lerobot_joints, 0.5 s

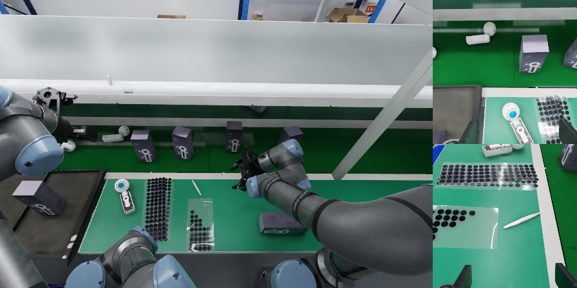R joints -75 -90 -135 -30 132 -74, 399 -149 144, 1 70 -71, 100 5 7, 88. L joints -44 -53 -109 -85 71 41, 372 372 426, 49 3 -87, 3 -100 -2, 87. Camera -96 -56 932, 67 -3 -75, -1 -100 2
{"right_j1.pos": -74.9, "right_j2.pos": -90.0, "right_j3.pos": -135.1, "right_j4.pos": -29.8, "right_j5.pos": 132.3, "right_j6.pos": -74.3, "right_grip.pos": 100, "left_j1.pos": -43.9, "left_j2.pos": -53.0, "left_j3.pos": -109.2, "left_j4.pos": -85.4, "left_j5.pos": 71.1, "left_j6.pos": 40.5, "left_grip.pos": 99}

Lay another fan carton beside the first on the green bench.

{"right_j1.pos": -72.0, "right_j2.pos": -103.9, "right_j3.pos": -125.4, "right_j4.pos": -11.8, "right_j5.pos": 132.2, "right_j6.pos": -57.3, "right_grip.pos": 100, "left_j1.pos": -43.9, "left_j2.pos": -53.0, "left_j3.pos": -109.2, "left_j4.pos": -85.4, "left_j5.pos": 71.1, "left_j6.pos": 40.5, "left_grip.pos": 99}
